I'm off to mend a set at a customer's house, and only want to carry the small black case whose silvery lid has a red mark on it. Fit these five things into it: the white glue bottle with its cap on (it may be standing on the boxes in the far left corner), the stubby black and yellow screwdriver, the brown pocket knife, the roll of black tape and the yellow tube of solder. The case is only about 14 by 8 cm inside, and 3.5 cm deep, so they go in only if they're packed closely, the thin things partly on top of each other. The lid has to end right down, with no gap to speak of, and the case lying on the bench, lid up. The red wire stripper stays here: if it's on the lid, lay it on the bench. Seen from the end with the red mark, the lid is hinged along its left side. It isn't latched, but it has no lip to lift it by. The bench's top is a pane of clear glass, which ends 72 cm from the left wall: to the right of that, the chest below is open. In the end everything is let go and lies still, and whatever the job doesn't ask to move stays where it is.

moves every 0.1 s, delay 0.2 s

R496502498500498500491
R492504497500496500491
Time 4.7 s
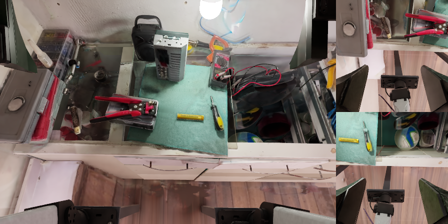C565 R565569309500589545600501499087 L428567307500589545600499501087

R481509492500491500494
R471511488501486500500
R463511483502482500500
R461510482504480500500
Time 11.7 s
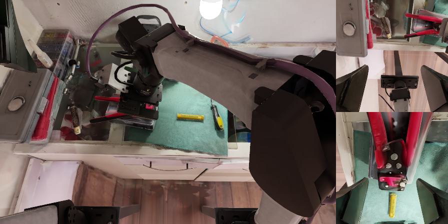C565 R481626315458591501504501600079 L428567307500589545600499501087

R502513499
R502511499
R502510498
R502510498
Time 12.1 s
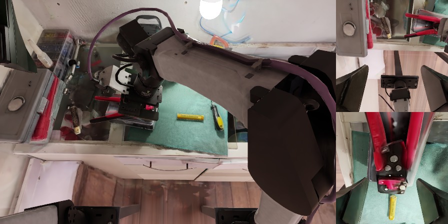C565 R481627316458591501504501600079 L428567307500589545600499501087

R502508498
R501504500
hold
hold
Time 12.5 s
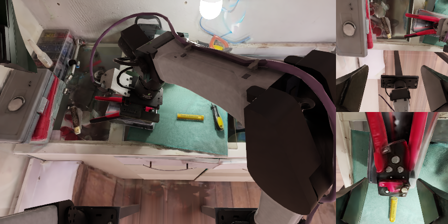C565 R481630315459591500504501600079 L428567307500589545600499501087

hold
hold
R501500500500501499460
R501500500500501499460
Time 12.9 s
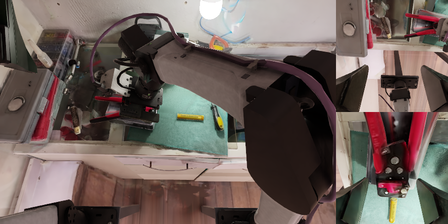C565 R481630315458591501504501600079 L428567307500589545600499502087

R501500500500500499475
R501500499499500499488
R501500499500500499488
R501500499500500499488
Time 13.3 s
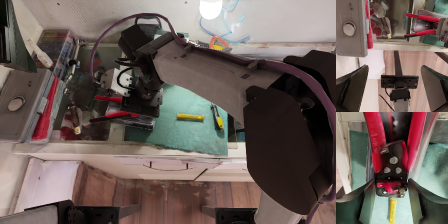C565 R481630315458591501503501600051 L428567307500589545600499502087

R501496499
R501493499
R500484500500501500490
R499475502
R497469507500505500490
R492465514502509501490
R487470523503516502490
R485477527503520502490
R484484531503524502490
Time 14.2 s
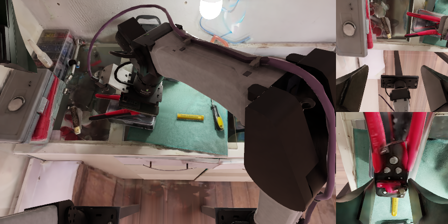C565 R481626316461592500508503600051 L428567307500589545600499502087

R484486534503527502490
R483484536504528503490
R481481538505529503490
R481479539506530504490
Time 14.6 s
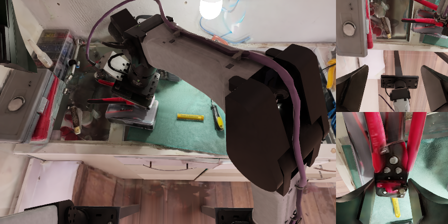C565 R478626323464593507528504596051 L428567307500589545600499502087

R482479539506530503490
R483482538506530503490
R483484538505530502490
R484490537505530502490
